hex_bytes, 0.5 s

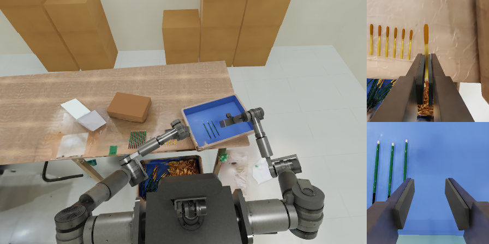R 262 1149 793, -17 86 47, 94 0 34, 31. L -64 1181 693, 0 97 26, 99 -4 14, 3. Camera 1256, -2 82 57, 100 3 0

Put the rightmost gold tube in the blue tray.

80AB276DA8098047FFA1F882BB661B56B9F2D90FFF
